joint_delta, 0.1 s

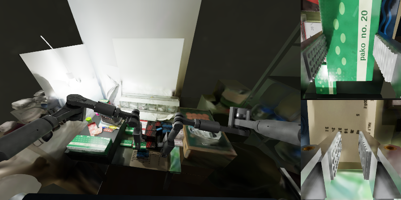R joints -43 81 32 -89 52 77 -11, 392 -75 86, 2 21 -98, 100 -8 1, 20. L joints 7 86 2 -81 -84 67 1, 437 87 115, -1 0 -100, -100 4 1, 47. Torso joints 180. Base. Camera 55 -2 804, 81 2 -58, 2 -100 0

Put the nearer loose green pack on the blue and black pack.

R500500500500500500500502 L497508500512496500507498 B500500500
